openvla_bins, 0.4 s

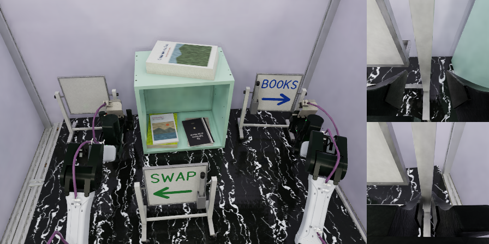R 477 -17 1235, 5 -63 77, 100 3 -3, 16. L -273 -16 1228, -6 -64 76, 100 -4 4, 76. Camera 926, 0 -73 -68

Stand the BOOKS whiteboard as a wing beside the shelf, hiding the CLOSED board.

128 128 128 128 128 128 13 128 141 113 115 128 128 224
